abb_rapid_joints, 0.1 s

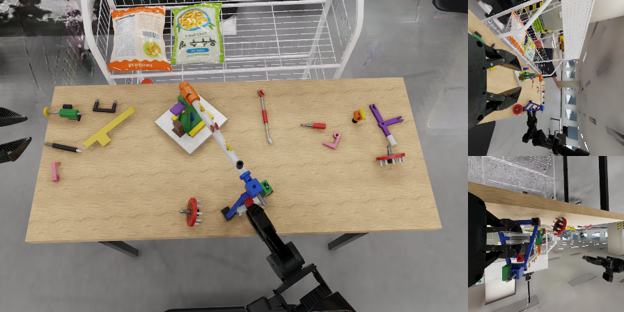R joints 8 -40 62 -104 63 30 -33, 357 -31 67, 86 51 5, -4 -4 100, 22. L joints -30 66 -41 -54 66 -20 -85, 476 401 242, 34 -92 -21, -94 -35 -1, 44. Camera 157 10 846, 38 -2 -92, -3 -100 0
T_ROB_R: MoveAbsJ [8.2,-39.7,62.4,-103.6,62.9,29.6,-33.4], vmax, fine, tool0;
T_ROB_R: g_MoveTo 22.3;
T_ROB_L: MoveAbsJ [-29.5,65.8,-41.4,-53.7,65.8,-19.7,-85.4], vmax, fine, tool0;
T_ROB_L: g_MoveTo 43.6;

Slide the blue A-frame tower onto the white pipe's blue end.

T_ROB_R: MoveAbsJ [7.4,-39.2,62.3,-103.1,62.8,29.2,-33.0], vmax, fine, tool0;
T_ROB_R: g_MoveTo 0.0;
T_ROB_L: g_MoveTo 44.2;
